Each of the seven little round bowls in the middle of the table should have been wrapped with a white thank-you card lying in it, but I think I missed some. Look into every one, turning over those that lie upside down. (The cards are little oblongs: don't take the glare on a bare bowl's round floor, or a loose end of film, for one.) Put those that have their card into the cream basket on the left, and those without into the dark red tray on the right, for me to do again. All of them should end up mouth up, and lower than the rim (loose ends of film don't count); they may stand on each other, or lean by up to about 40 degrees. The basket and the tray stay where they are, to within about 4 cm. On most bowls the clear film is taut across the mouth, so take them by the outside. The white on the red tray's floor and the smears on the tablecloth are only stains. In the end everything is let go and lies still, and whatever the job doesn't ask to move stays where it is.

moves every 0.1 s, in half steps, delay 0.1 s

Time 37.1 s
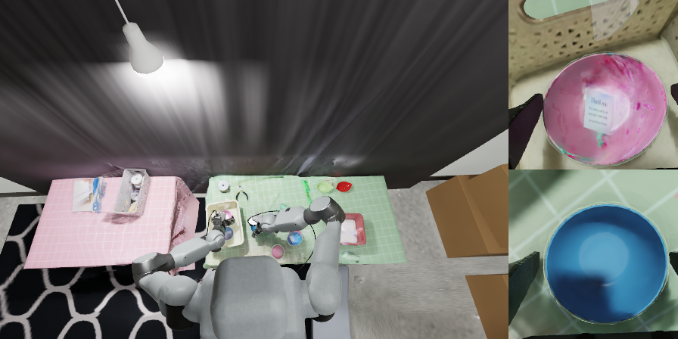C566 R498889324481597511547499588094e573746312 L448885343504581558600500494096e383771256

R500498498500500500471e491490507 L497472496
R500498500500498500480 L501462496
R498492500500500500480 L501446494
R498486500500500500480 L501432492
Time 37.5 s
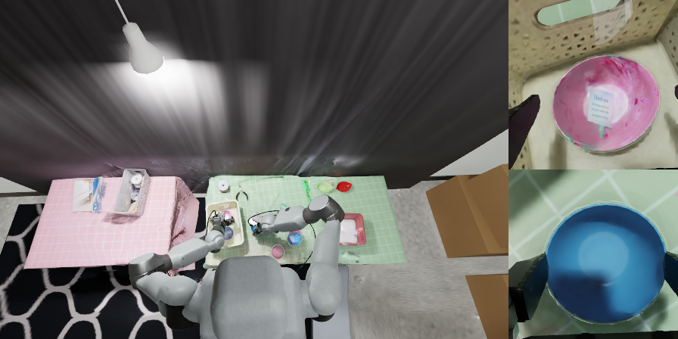C566 R498889324481598511547499588081e572745313 L447879341503581558600500495100e380769255

R498458498 L518424483500506500500
R500434500 L533422475500512500500
R540430500 L553438464500518498500e486488484
R586440494498500500490 L561456457498520500500e494498485
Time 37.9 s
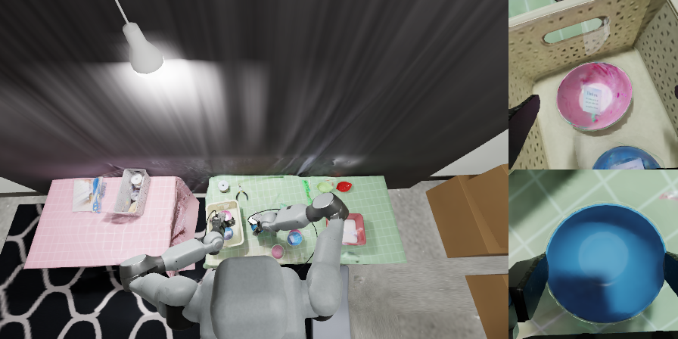C566 R499880324481598511547499588081e577739313 L451866336505582557599501489100e375764254

R626460490497500496490 L567476448494522501500
R626468490 L574484449496524501500
R630474490497500496490 L577492447496526501500
R632474489 L579496448494526503500
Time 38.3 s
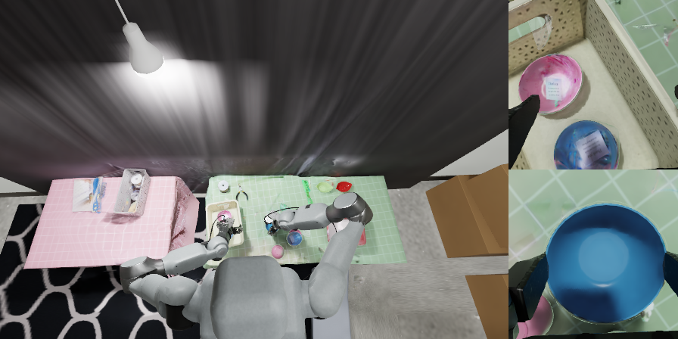C566 R524872323482598510546499589081e594726308 L465861326513584553596502472100e376765253

R628472492497500496490 L578496451494526503500
R630474492 L580494450496526501500e523522507
R629474496e573458429 L576496449496526501500e523522509
R632474493499502496490e572464421 L579498442494526501500
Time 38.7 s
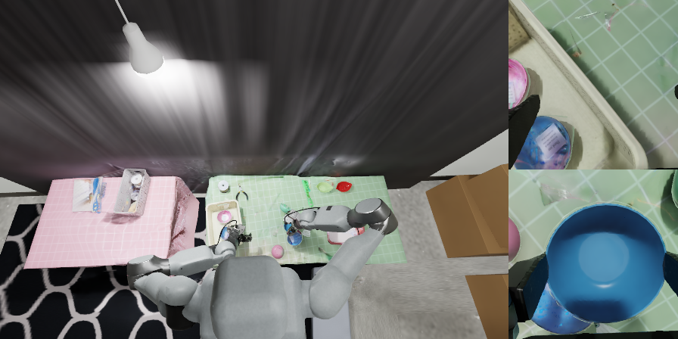C566 R550867321484598508545500589081e608716298 L480861315521586547589503455100e380769255

R632476493 L577498445494526503500
R629474498499502496490 L578496451496526503500
R635474499 L576496451496526503500
R633474499499500496490e545482417 L576496449494526503500e540508555
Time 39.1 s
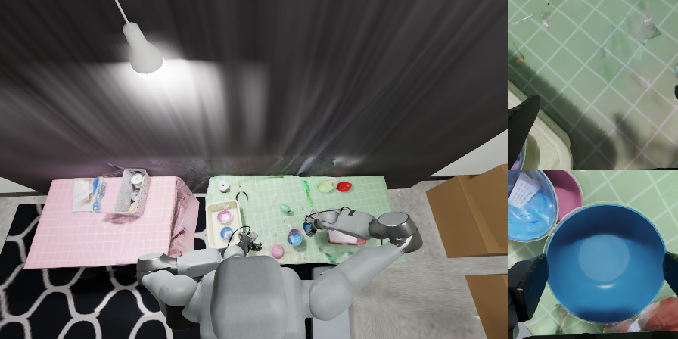C566 R577862319487599507545500589081e620709282 L496861303527588539579502438100e387774259

R637476499e540492415 L576496451494526503500e544504564
R634474501500504498490 L572496455496528503500
R632496503499502496490 L568502454496526503500
R630518502 L568508452496524503500
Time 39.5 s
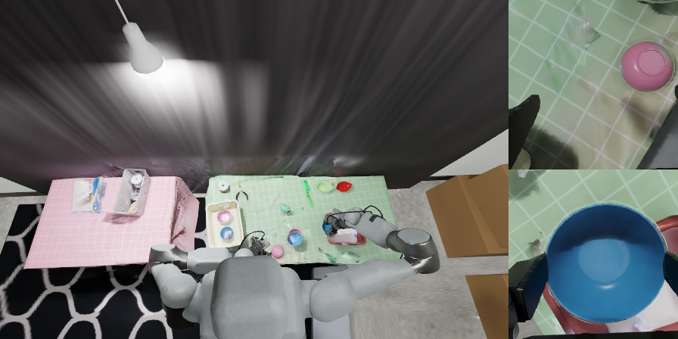C566 R603858318488599505544500590081e627707269 L512860292532590529565501424100e396776269

R588570495e488544532 L557522460496520503500e555500557
R550614495e471574567 L546536467496518503500e553492563
R515620492 L523546489501512504500
R513610490 L509550495
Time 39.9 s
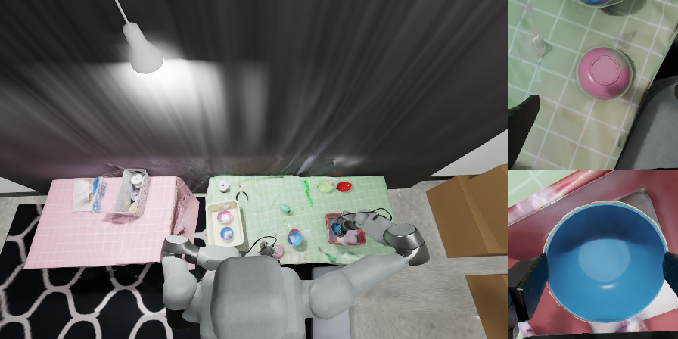C566 R617870319489599506545499589081e625713274 L523863284535591522555499416100e406777277

R509574493 L500546500e521490531
R507544495 L498542498e521484537
R506522501 L495530509
R500514500 L495524505
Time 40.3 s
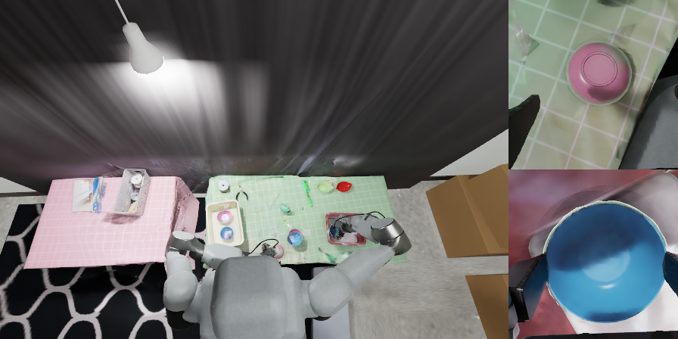C566 R619886317490599505545500590081e619726283 L524873283535591522554500416100e411777282

R500506502 L499510504
L498504502e504492514
Le504492514
R496502501 L499500504
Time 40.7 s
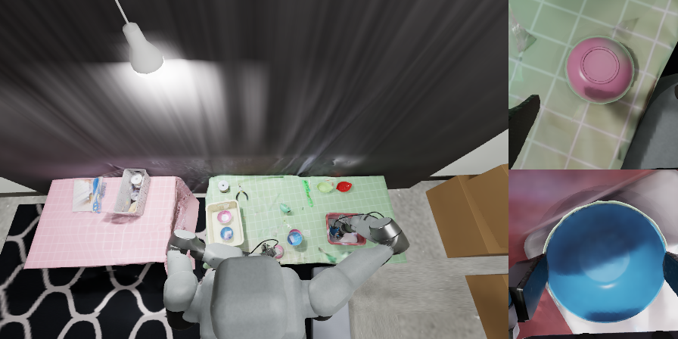C566 R619887317490599505545500590081e618727283 L524875283535591522554499416100e412776283

R496502501 L499500504
hold
hold
hold
hold
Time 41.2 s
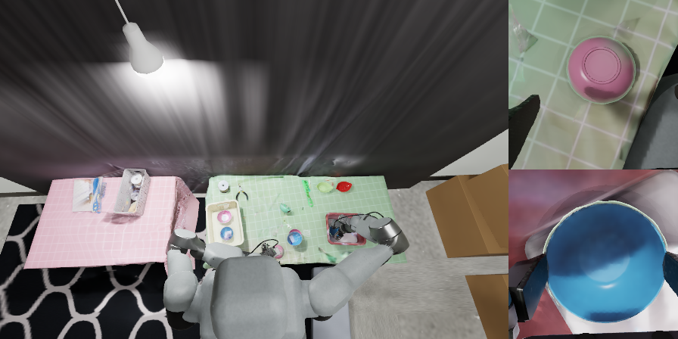C566 R619887317490599505545500589081e618727283 L524875283535591522554500416100e413776284

hold
hold
R500498500500500498520 L505512503502502500500
R500496500500500498520 L509522505
R498496500500500500516 L511540507
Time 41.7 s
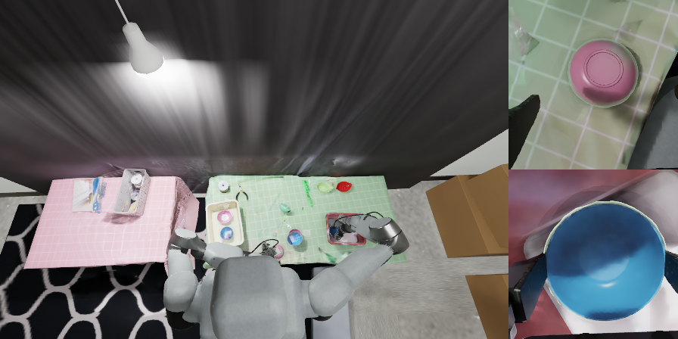C566 R619887318490599506545499589089e618727283 L525876284535591523553501415100e414776284

R504498497500500500505 L517552508502502500500e533510503
R503498495 L515552508e533510501
R503498495 L511548507
R503500495 L509540507
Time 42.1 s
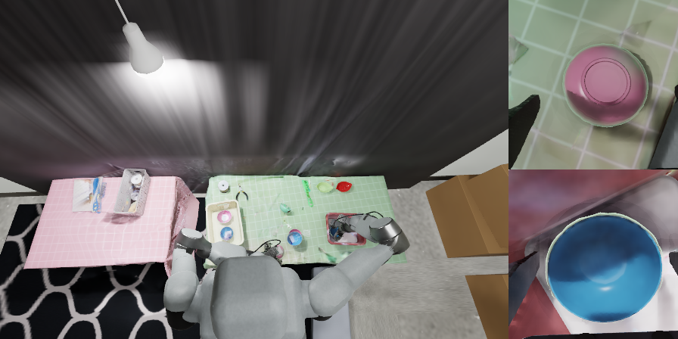C566 R618887318490599506545499590099e618727283 L529885287536590523553501415100e419778285

R504500497 L509536505
L506526501
L504518497
R502492500 L499508494500502500460
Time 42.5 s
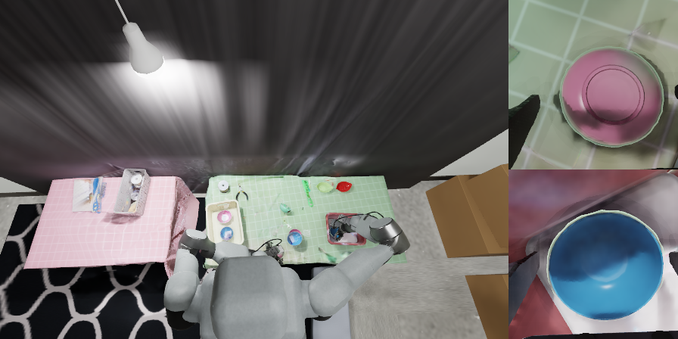C566 R618887317490599506545499590099e618726283 L530890288535591524553502415100e423779284

R502484500 L499500494500502500460
R498470500 L499498494498500500470e492506489
R496462501 L499498496498500500481e492506489
R496448503 L501498494500500498481
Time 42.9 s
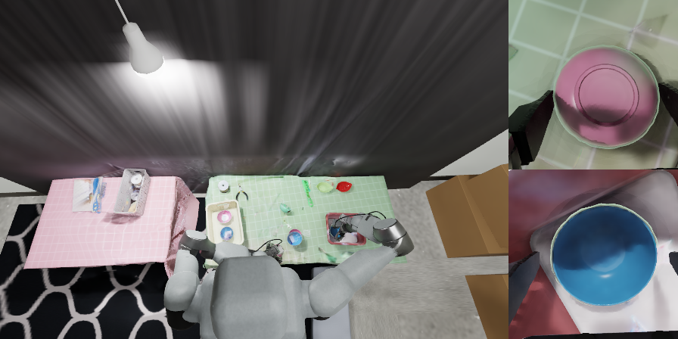C566 R619883317491599506545499590099e620723281 L530891288535591524552502415080e423780283

R496438501 L501498494500500498481
R480430501501500508500 L501494494
R462428501502500514500 L501486494
R450432503505500518500e530474429 L502460498
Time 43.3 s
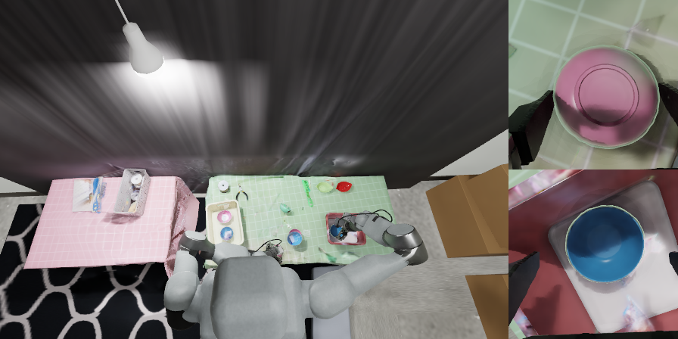C566 R618870316488599505544501590099e625714273 L530890288535591523552502415080e422780283

R442438502505498521500e526484428 L502438502
R426448503506500527500 L502424512488492486490
R416458506508498529500 L496422517474484473490
R415466500506498531500 L486436532469478470490
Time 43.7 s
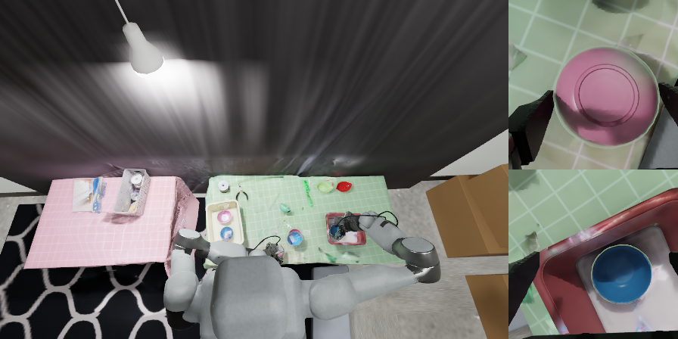C566 R606859316472596508543505590099e630711261 L530879287540590518555492417080e415777284

R415468498506498531500 L490444532467476466490
R419470495506498529500 L487452534465474467490
R416470492505498532500 L483456537465474469490
R418470493505498532500 L485456536467474468490
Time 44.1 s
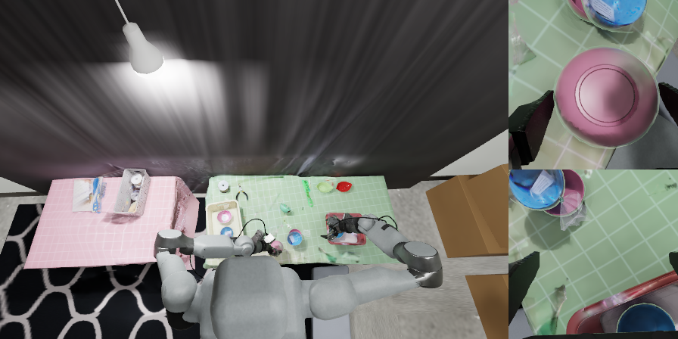C566 R588852315451586512540510591099e631712258 L528868292559581503562457434080e399770281

R418474493506496529500e500516500 L481460537467474468490
R416472494506496531500e499520504 L480462531465474469490
R416470494505498532500 L478464531465474469490
R420474491504498530500 L480464531465474469490
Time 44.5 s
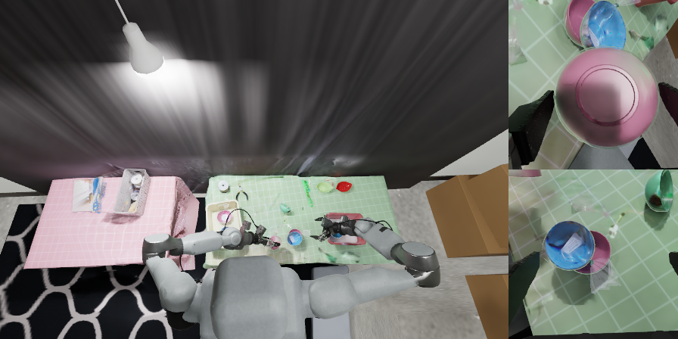C566 R571846314432572515536515592099e630714259 L525858297577564496558428461080e390767276

R416472494506496531500 L478466531466474471490
R416474490505496532500 L480466529465476469490e484510462
R420474491504496530500 L480466529463476469490e489512463
R424476491504496528500e492538511 L478466529463474469490
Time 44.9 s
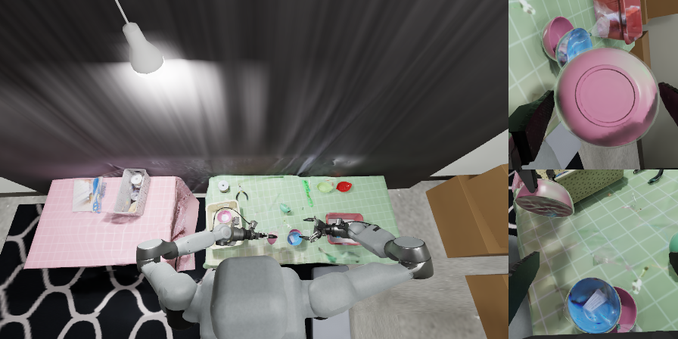C566 R554839313417554516531519593099e629718264 L522849303591542497542409492080e386767269

R426476492504498528500e493542505 L480464529465474469490
R429476496504500528500 L479468525464476471490
R432478493504498526500 L479468525463476469490
R445482494505498520500 L481468525467476470490
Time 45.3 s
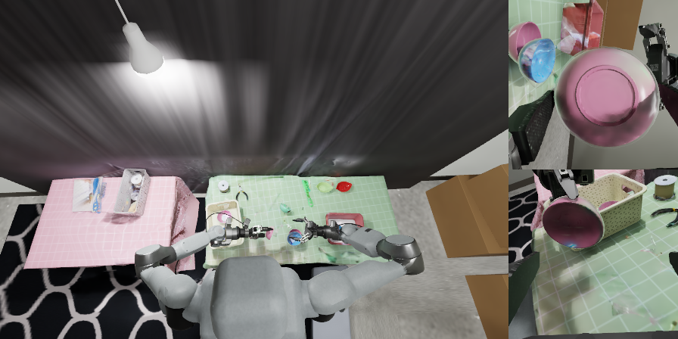C566 R539834312408536517525521594099e627726267 L519840309598519505518405524080e385770264

R455486494504498516500e495538493 L483472521470478474490
R464488499502498514500e497538482 L486476516475484479490e498500498
R470490500502500512500 L488482514479486483490e499496506
R476492501501500510500 L493490505488492490490
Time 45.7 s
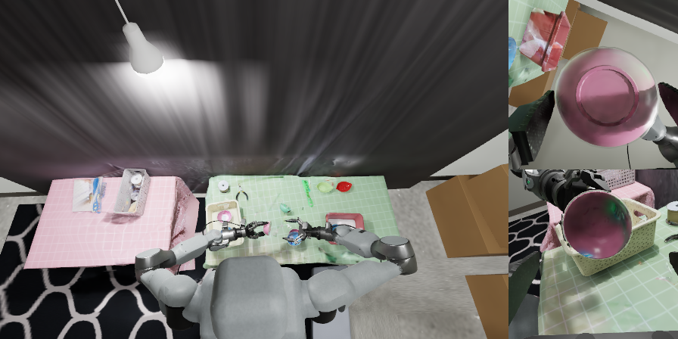C566 R530831311404525516522522595099e625732267 L516834314598503518495411545080e385771261

R480492501501500508500 L496494499493496493490
R490496503 L496498499495498497490
R496498501 Le499496506
Le499496508
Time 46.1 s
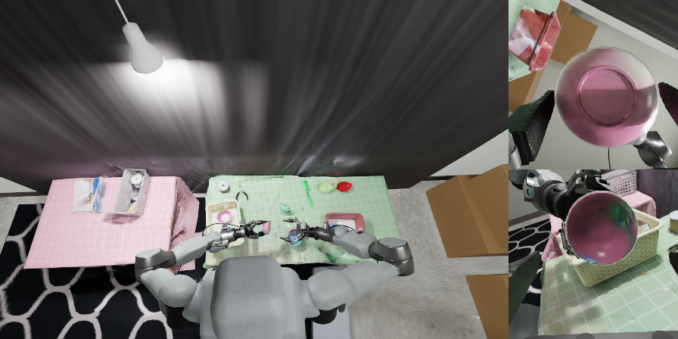C566 R528830311404521516521522595099e625735266 L516832314598500521489413549080e385771261

hold
hold
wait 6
R488502502
R477504505
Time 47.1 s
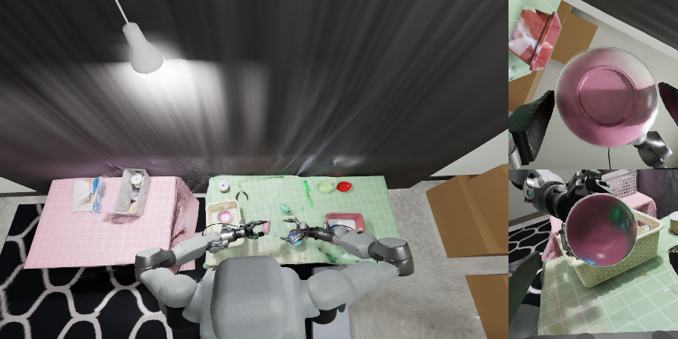C566 R527830311404521516521522595099e624736266 L515833314598500521490413549080e385770262

R457506508500498502500
R445508510e488536498 Le501490518
R447510510e490538489 Le501488522
R457506510
